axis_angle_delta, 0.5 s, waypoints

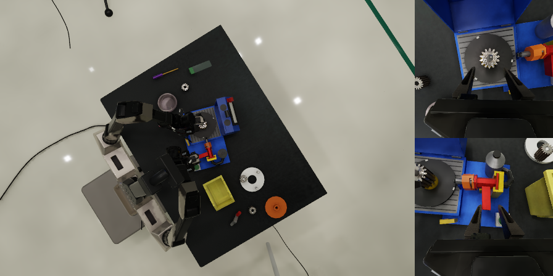R 315 -30 81, 70 -17 -70, -21 -98 3, 38. L 413 131 93, 52 -25 -82, -43 -90 0, 67. Camera 382 -31 1459, 3 5 -100, 85 -52 0

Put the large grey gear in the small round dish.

right position: -0.2 0.7 -0.2; rotation: -0.10 0.97 -0.23 0.7; gripper: 3.8
left position: 0.0 0.0 0.0; rotation: 0.41 -0.34 -0.84 0.1; gripper: 6.8
